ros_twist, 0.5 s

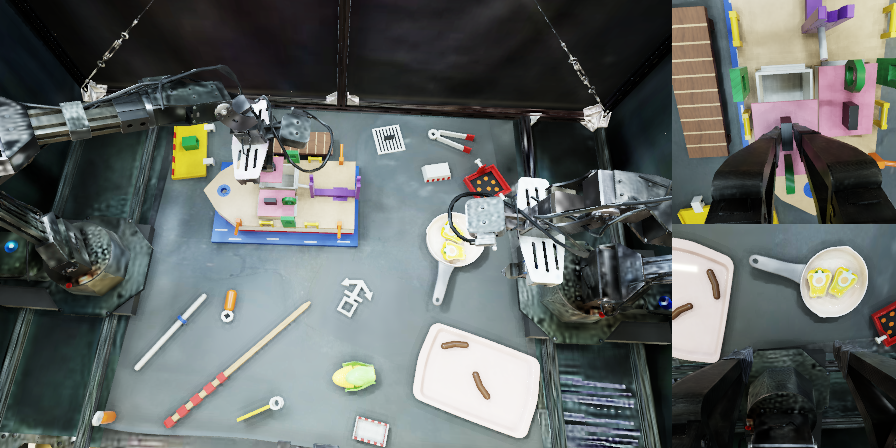R 13 -276 233, 1 16 -99, 100 1 1, 63. L 194 132 132, 4 -23 -97, -100 -2 -3, 8. Camera -208 -18 899, 35 2 -94, 6 -100 0

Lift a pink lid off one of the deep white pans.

right_twist: {linear: {x: 0.000, y: 0.000, z: 0.000}, angular: {x: 0.00, y: 0.00, z: 0.00}}
right_gripper: {position: 0.063}
left_twist: {linear: {x: -0.023, y: 0.115, z: 0.017}, angular: {x: 0.00, y: 0.00, z: 0.00}}
left_gripper: {position: 0.000}
